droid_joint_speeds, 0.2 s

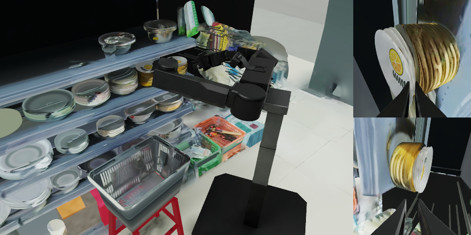R joints -32 66 27 -131 -15 26 80, 405 -339 104, 85 -30 -42, 41 -12 91, 18. L joints 95 2 -104 71 31 -10 -49, 593 -159 99, 81 -31 -50, -45 23 -87, 7. Camera -118 1235 844, 31 -77 -56, -93 -37 0

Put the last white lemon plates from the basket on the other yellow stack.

[0.00, -0.01, 0.00, 0.00, 0.01, 0.00, 0.01, 0.82, 0.00, 0.00, -0.01, 0.00, -0.02, 0.01, 0.00, 1.00]
